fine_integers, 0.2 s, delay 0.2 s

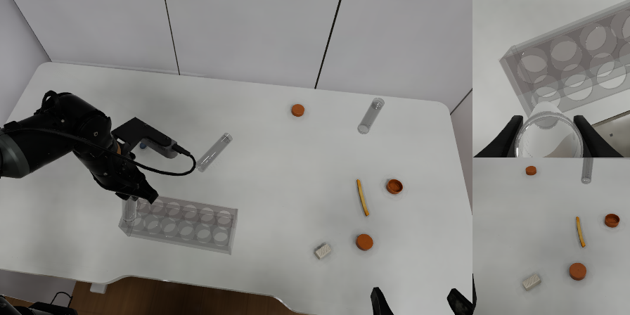R 110 -281 262, 86 12 -50, 12 -99 -4, 100. L 252 183 172, 3 -2 -100, -44 -90 0, 29. Camera 19 -49 749, 49 6 -87, 13 -99 0
10957,-28136,26156,-26358,-1265,-15194,9980,25224,18297,17174,30516,-7053,474,2870

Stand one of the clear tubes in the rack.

10959,-28138,26164,-26357,-1265,-15197,9980,25984,17944,15662,30481,-7055,801,1846
